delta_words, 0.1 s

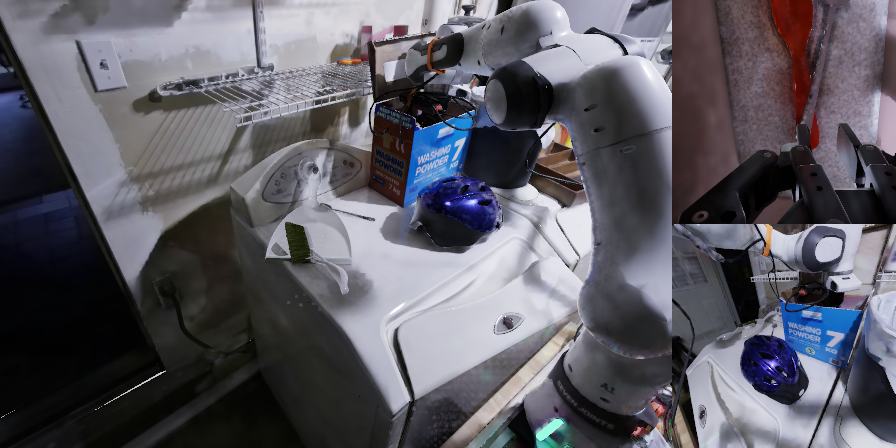R 298 437 1045, -3 100 4, -57 -5 82, 26. Camera 561, 1 58 81, 100 -2 0

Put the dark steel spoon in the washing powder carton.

R up 36 near 2 tipaway 1 ccw 3 tipleft 1 close 1
